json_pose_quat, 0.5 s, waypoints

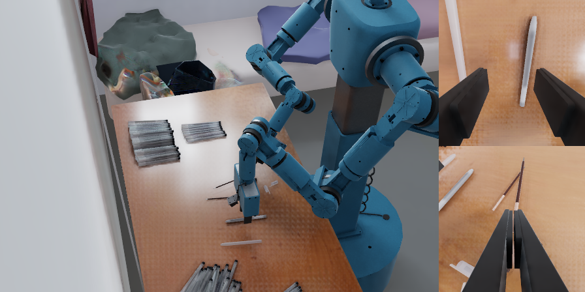R 426 119 53, 63 34 -69, 38 -92 -11, 1. L 470 293 57, -1 1 -100, -3 -100 -1, 43. Camera 841 1482 1533, -17 -70 -69, -97 24 0
{"right": {"position": [0.426, 0.119, 0.053], "rotation": [0.124, -0.906, -0.161, -0.371], "gripper": 0.001}, "left": {"position": [0.470, 0.293, 0.057], "rotation": [0.004, -1.000, 0.015, 0.003], "gripper": 0.043}}

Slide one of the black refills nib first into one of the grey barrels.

{"right": {"position": [0.383, 0.009, 0.069], "rotation": [0.118, -0.873, -0.279, -0.382], "gripper": 0.000}, "left": {"position": [0.469, 0.272, 0.056], "rotation": [0.005, -1.000, 0.015, 0.003]}}
